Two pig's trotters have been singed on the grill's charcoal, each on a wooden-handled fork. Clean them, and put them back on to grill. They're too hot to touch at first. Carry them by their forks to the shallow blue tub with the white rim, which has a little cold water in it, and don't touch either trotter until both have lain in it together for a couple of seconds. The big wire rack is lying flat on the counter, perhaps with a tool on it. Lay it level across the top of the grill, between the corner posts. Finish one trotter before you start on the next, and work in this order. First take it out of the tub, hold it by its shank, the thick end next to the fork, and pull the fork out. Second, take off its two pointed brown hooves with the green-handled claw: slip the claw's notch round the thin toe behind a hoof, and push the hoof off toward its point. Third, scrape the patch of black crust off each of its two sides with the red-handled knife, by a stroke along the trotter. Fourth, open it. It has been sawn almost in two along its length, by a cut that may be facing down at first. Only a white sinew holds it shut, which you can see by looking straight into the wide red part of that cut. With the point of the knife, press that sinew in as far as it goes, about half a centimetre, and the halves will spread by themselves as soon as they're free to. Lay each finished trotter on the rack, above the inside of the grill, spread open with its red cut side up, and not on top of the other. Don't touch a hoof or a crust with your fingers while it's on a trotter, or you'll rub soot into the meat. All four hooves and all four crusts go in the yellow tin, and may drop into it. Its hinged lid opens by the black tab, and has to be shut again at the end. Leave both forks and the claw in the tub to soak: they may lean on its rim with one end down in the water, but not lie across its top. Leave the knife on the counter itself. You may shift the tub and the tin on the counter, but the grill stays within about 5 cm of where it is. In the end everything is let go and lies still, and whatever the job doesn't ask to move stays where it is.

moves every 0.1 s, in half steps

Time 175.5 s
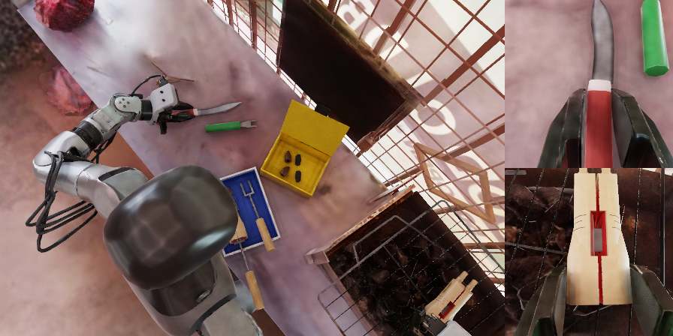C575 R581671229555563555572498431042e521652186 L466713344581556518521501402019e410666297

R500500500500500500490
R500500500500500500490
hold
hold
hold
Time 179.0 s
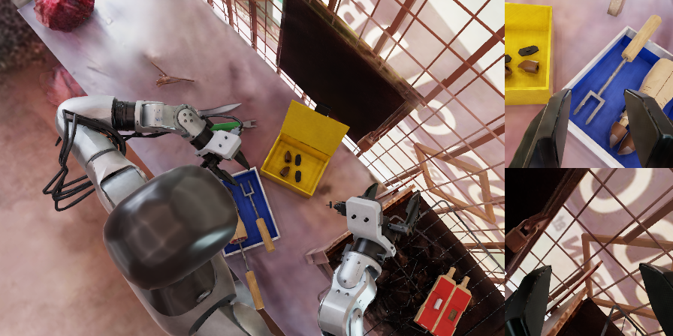C575 R562652283549516585572437470065e535657203 L498694295563553444441486420040e423658317

R474492538490490472500 L502492429493532505500
R474498536488492471500 L496498424492532506500
R472494537488492468500 L495498418492534506500
R475492534491492471500 L496498427493530505500
R476498533490492472500 L493506427495532509500
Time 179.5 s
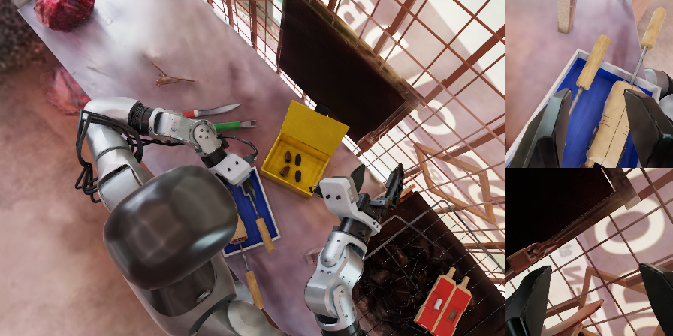C575 R556649291546512588558421480065e539653210 L499692279548551428425482437040e433665320

R472494534490490469500 L497508422496534507500
R475490531491492471500 L497506431496532504500
R475496528491492471500 L495514431498532506500
R472494529491490468500 L500516428498534506500
R473492527494490471500 L503512433499532504500
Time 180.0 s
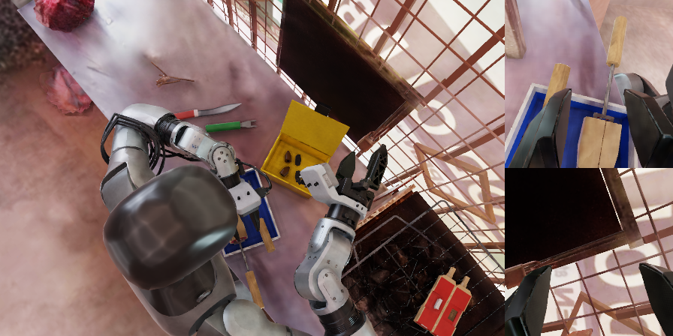C575 R550647298541507591541409489065e541649216 L500692263528548417412479458040e447673320

R475494526493490469500 L502520435499530507500
R473494527493488469500 L503524430500534506500
R476492524494488471500 L505520437499532504500
R473494524494486468500 L501516466503518503500
R469490526494482462500 L498510490503506503500
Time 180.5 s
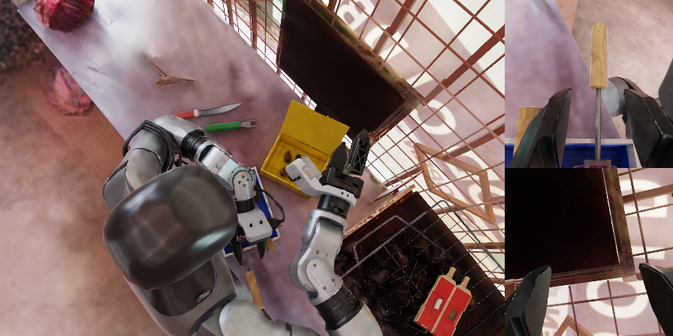C575 R545646302534504594524403496065e542646219 L501696252511547412407475474040e459678317

R469490526493480456500
R470494524493478456500
R473496521495476458500
R473496519495474458500
R475498516495474458500
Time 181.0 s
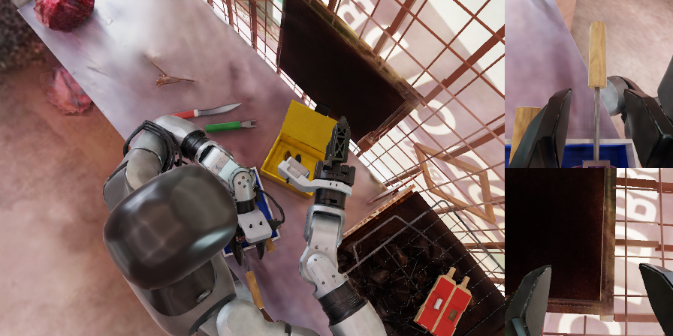C575 R538645307517500599492400502065e542641219 L501696252510547413407474475040e460678317

R475500516496472456500
R478500513498472458500
R479502511498470458500
R481500510499470459500
R482502508499470459500
